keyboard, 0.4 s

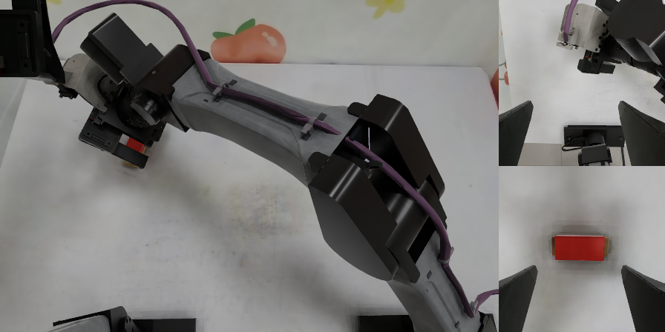R -190 545 266, -60 79 14, 27 3 96, 87. L -232 287 213, -1 86 50, 100 1 1, 87. Camera 614, 1 93 36, 100 -1 0

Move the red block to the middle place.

R> a9 f5 s1
